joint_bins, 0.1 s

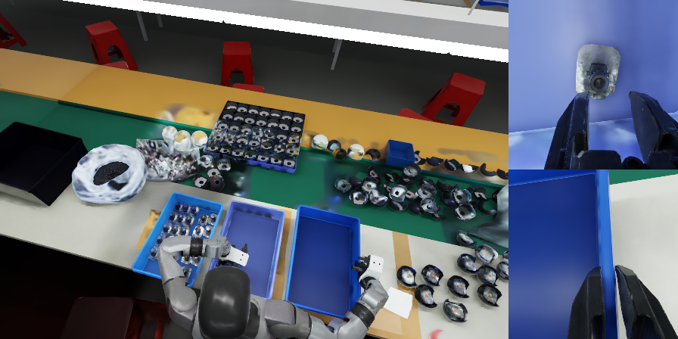R joints 11 -67 -36 30 50 39 43, 223 -459 136, 80 -2 -60, -16 -97 -18, 11. L joints -84 43 -85 -20 -32 59 -47, 219 37 59, -8 -15 -99, -95 32 3, 30. Camera -130 -46 1120, 62 0 -79, 5 -100 3

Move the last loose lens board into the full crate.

128 128 128 128 128 128 128 0 127 127 128 129 128 129 128 94
